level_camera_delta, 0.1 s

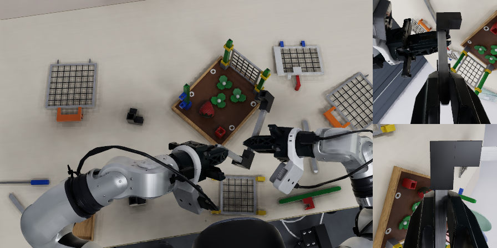R 127 792 197, -80 58 15, -57 -81 12, 10. L 63 717 164, 67 65 36, -74 57 35, 9. Camera 938, 0 96 29, 100 0 0

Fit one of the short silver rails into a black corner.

R500500500500500500490 L505510498500500501491
